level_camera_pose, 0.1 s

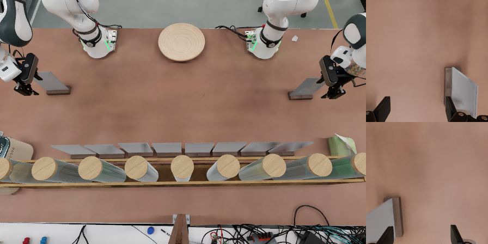R -671 802 476, 3 100 2, 0 2 -100, 75. L 633 800 457, -3 100 1, -3 -2 100, 74. Camera 1046, 0 94 35, 100 0 0
R332701369503600502500502400075 L658700364497600501497498600074

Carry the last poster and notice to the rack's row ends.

R325701381500600500501500400075 L665701375500600500498500600074
